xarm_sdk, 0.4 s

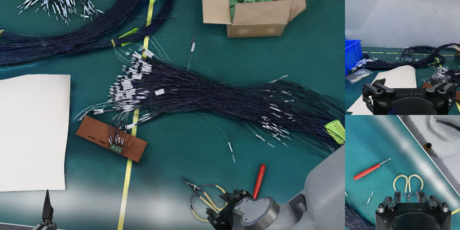R 208 -145 55, 29 18 -94, -52 85 0, 36. L 300 219 166, 95 -16 -28, -16 -99 -1, 102. Camera 139 -37 970, 29 -6 -95, -21 -98 0
right.set_servo_cartesian([208.4, -144.8, 55.2, -179.8, 20.0, -148.3])
right.set_gripper_position(297)
left.set_servo_cartesian([300.3, 218.9, 166.4, -178.8, -73.6, -10.6])
left.set_gripper_position(850)

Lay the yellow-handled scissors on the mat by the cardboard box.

right.set_servo_cartesian([219.4, -139.8, 17.5, -179.7, 20.0, -148.1])
right.set_gripper_position(298)
